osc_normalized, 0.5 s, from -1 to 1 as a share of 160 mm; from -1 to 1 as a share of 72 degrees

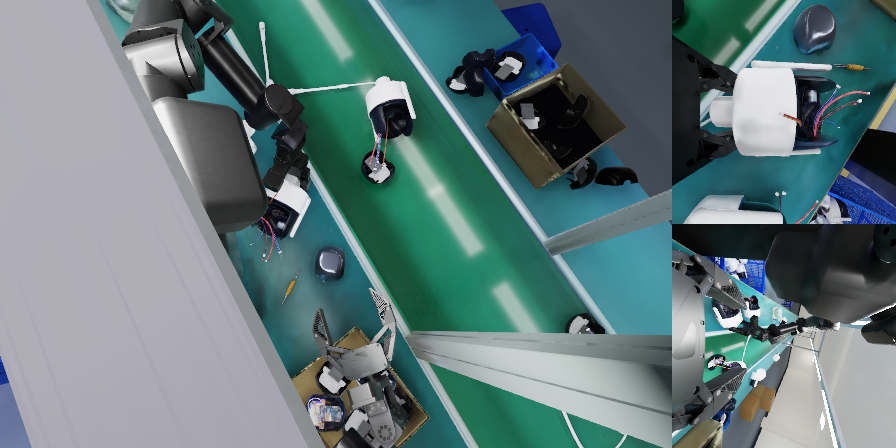R 210 -160 433, -6 99 -12, 97 9 23, 103. L 159 219 46, -14 -17 -98, -77 63 0, 61. Camera 183 -213 1206, 6 23 -97, 97 -26 0

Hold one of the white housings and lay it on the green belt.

[0.000, 0.000, 0.000, 0.000, 0.000, 0.000, -0.98, -0.042, 0.000, 0.140, 0.002, -0.005, 0.110, 0.60]
